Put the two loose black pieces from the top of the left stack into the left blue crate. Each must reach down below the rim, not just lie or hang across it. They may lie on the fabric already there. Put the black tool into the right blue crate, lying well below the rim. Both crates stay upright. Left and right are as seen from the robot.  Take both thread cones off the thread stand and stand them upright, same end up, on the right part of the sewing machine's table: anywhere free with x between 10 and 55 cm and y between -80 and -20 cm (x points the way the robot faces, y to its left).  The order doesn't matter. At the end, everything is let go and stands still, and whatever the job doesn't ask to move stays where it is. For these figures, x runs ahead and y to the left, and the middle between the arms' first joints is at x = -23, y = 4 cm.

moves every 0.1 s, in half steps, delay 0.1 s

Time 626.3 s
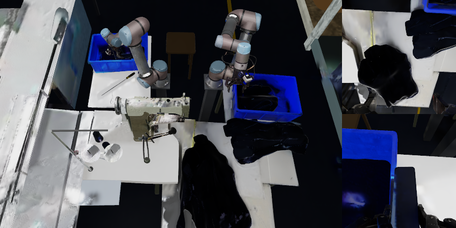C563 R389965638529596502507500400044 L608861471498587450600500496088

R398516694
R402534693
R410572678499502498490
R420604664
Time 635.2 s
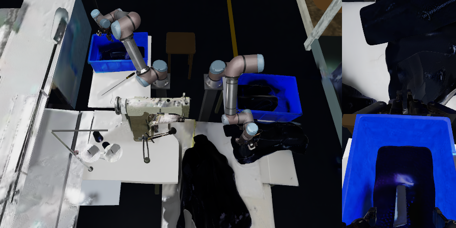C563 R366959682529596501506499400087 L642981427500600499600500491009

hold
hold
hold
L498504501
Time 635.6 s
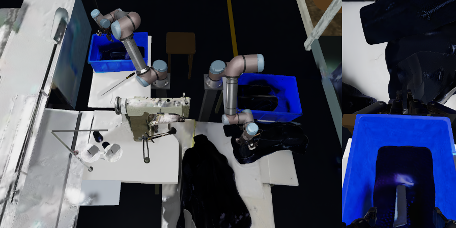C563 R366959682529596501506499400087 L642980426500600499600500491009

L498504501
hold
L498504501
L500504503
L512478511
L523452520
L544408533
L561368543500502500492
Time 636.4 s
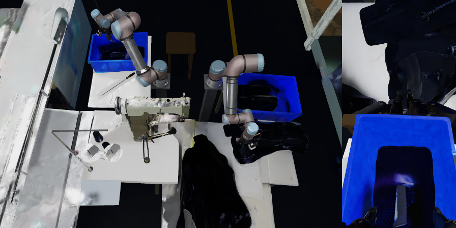C563 R366959682529596501506499400087 L643979428500600499600500491009

L574338552
L582318559
L589306561
L592300564
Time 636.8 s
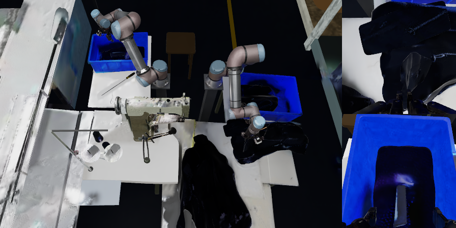C563 R366959682529596501506499400087 L651962433500600500600500491009

L593298565500502500492
L593296565
L595298571
L598302574500504500492
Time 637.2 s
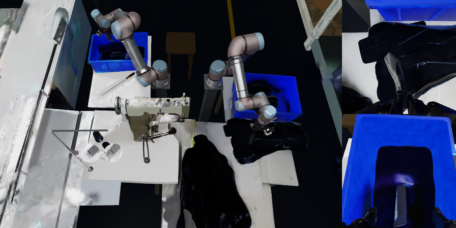C563 R366959682529596501506499400087 L662938441500600500600500490009

L605312589
L610324600
L620346618
L626364634
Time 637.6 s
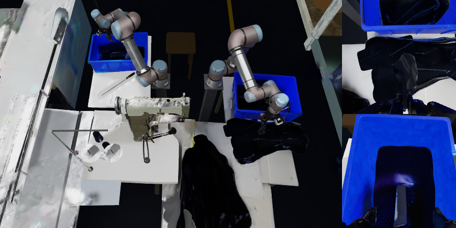C563 R366959682529596501506499400087 L674916451500600500599500489009

L632392650
L636416660
L636442670
L637462675
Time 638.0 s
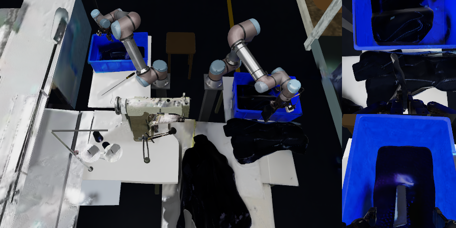C563 R366959682529596501506499400087 L690903468500600500599500489009

L637476680
L638484682
L637490683
L637492683
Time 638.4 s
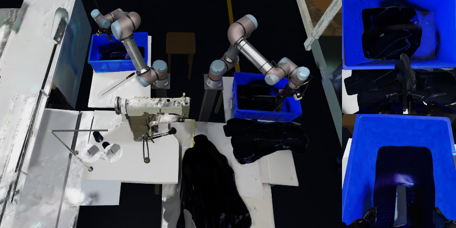C563 R366959682529596501506499400087 L707900489500600500599500489009

L637496683
L637496683
L637498683
L635498685
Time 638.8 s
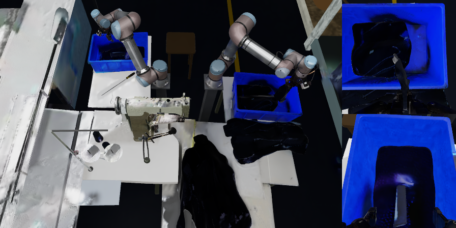C563 R366959682529596501506499400087 L723900510500600500599500489009

L633518681
L630536678
L616580659
L603616638
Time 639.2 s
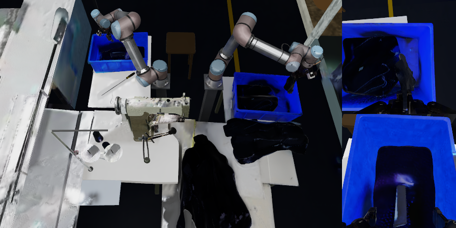C563 R366959682529596501506499400087 L739902532499600500599501489009

L576656604
L553684573
L531706545
L515716527
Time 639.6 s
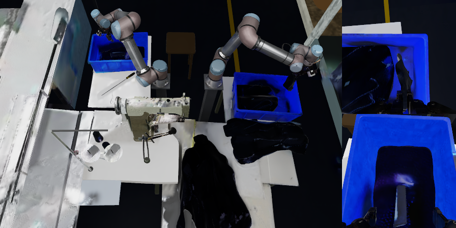C563 R366959682529596501506499400087 L750919545500600500599500489009

L503720516
L495722510
L454706511
L417688514
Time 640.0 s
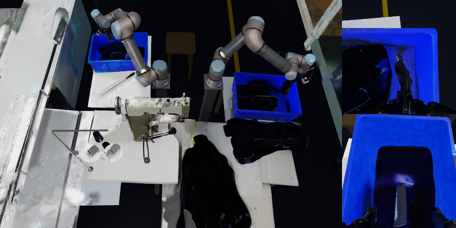C563 R366959682529596501506499400087 L751946547500600500599500489009

L367642517
L330602520
L310566521
L304540524
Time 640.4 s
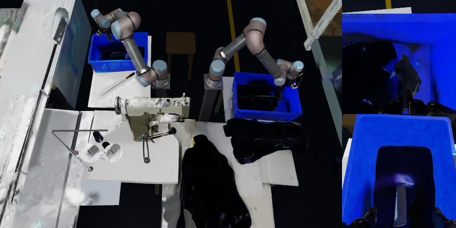C563 R366959682529596501506499400087 L737965549499600500599501489009

L308530523
L314526523
L318524522
L323524521
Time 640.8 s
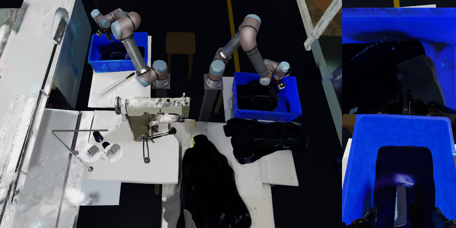C563 R366959682529596501506499400087 L714970552499600500599501489009

L327524520
L331524519
L357520518
L383516514
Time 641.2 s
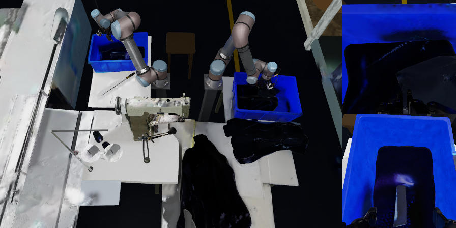C563 R366959682529596501506499400087 L693973554500600500599500489009

L421510510499500498527
L453506506499500498527
L474502504499500498527
L487500500499500498527
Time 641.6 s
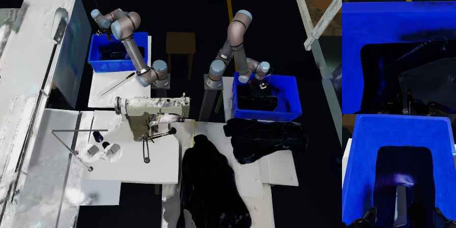C563 R366959682529596501506499400087 L682975556500600500599500489015

L494498500500500500515
hold
hold
hold
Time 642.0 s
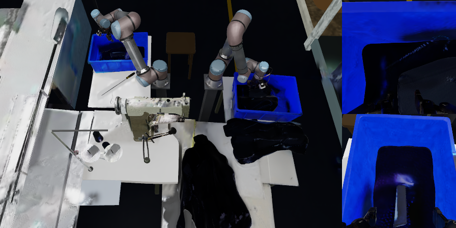C563 R366959682529596501506499400087 L680975556500600500599500489036

hold
hold
hold
hold
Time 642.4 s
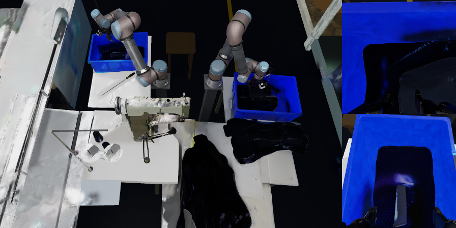C563 R366959682529596501506499400087 L680975556500600500599500489036

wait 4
L500474494
L500444487
L503400461500498500513
L505364438502498499513
L511360396506494500515
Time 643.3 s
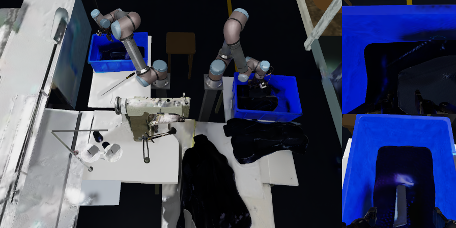C563 R366959682529596501506499400087 L681969554500600500599500489036

L515364361510492499515
L520396327513488500500
L523426303516486500500
L526454288516484500500
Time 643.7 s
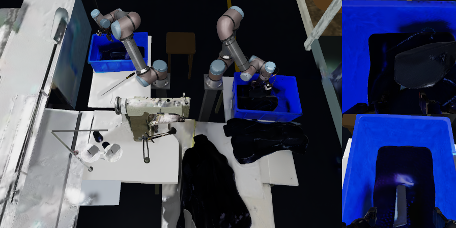C563 R366959682529596501506499400087 L683954539500600503600500492051

L529476280518484500500
L530488274518482500500
L531496273518482500500
L530500271518482500500
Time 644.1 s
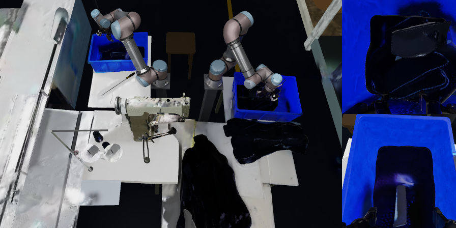C563 R366959682529596501506499400087 L687949512499599510600501499051

L530502271518482500500
L531516275518482500500
L529530280518482500500
L523580319518484500500
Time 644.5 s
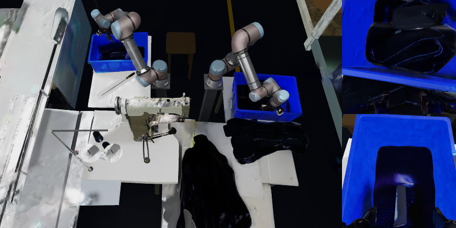C563 R366959682529596501506499400087 L691949485498598518600501507051

L519626357516486500500
L510668423511490501500
L503696476507494499500
L498700513
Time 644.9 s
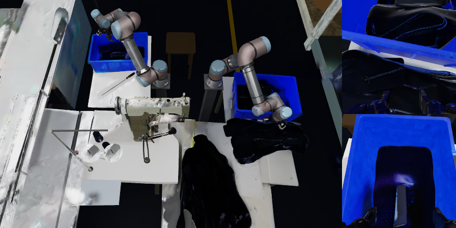C563 R366959682529596501506499400087 L694962467497597524599500513051

L493698538
L493666543
L494634539
L496588530
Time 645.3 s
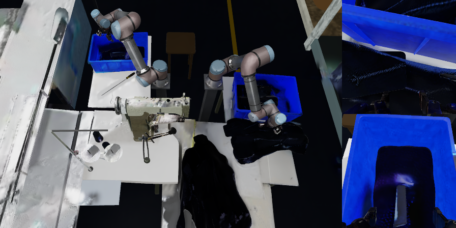C563 R366959682529596501506499400087 L693985469497597525599500514051

L496554520
L498530513
L498516507
L498508504
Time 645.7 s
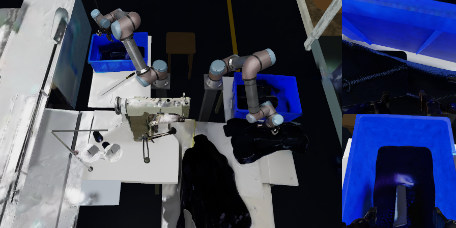C563 R366959682529596501506499400087 L693993471497597525599500514051

L498504504
L498502504
hold
hold
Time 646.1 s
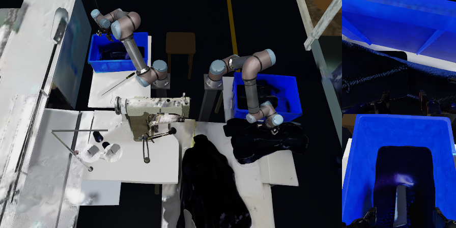C563 R366959682529596501506499400087 L693994472497597525599500514051

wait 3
L503518503510502502500
L507536508520502504500
L508552512522502505500
L507564518522502505500
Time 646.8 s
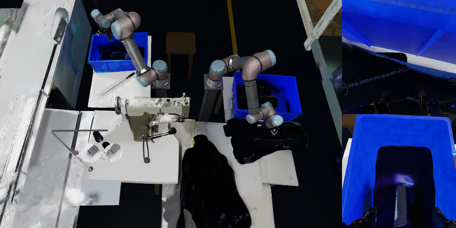C563 R366959682529596501506499400087 L693996473496596528599500513051

L504560517517502501500
L502552517511502501500
L500540513506502500500
L499530508
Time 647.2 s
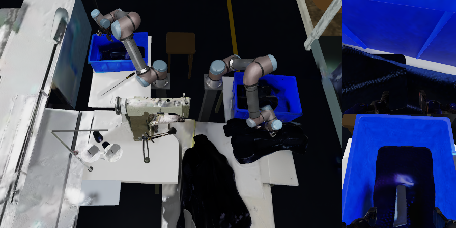C563 R366959682529596501506499400087 L694999475495593536599500512051

L500520503500500500460
L500512503500500500460
L500508503500500500460
L500504500
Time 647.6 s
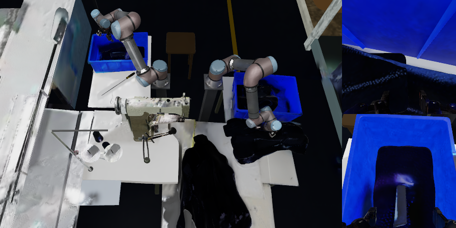C563 R366959682529596501506499400087 L694999476496593536599500512043

L500504500500500500465
L500502500500500500480
L500502500500500500490
L500500500500500500490
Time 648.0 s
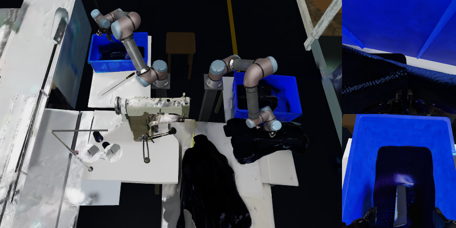C563 R366959682529596501506499400087 L694999476496593536599500512010

L492478491500500500492
L486454481500500500492
L474420467500500500492
L468392454
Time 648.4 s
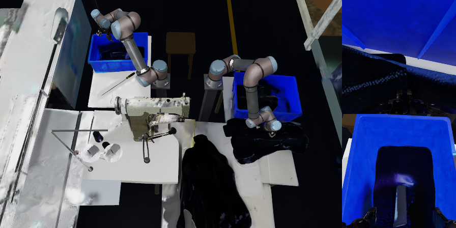C563 R366959682529596501506499400087 L693999475495593537599500512009

L466378448
L464374446
L468388451
L473402457
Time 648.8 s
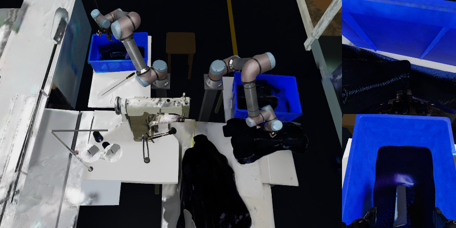C563 R366959682529596501506499400087 L689991470495593537599500512009

L482430470
L489454481
L495472488
L498484491
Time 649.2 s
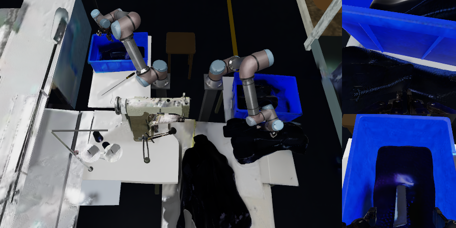C563 R366959682529596501506499400087 L686983466495593537599500512009

L500488494
L500492494
L500494497
L500496497
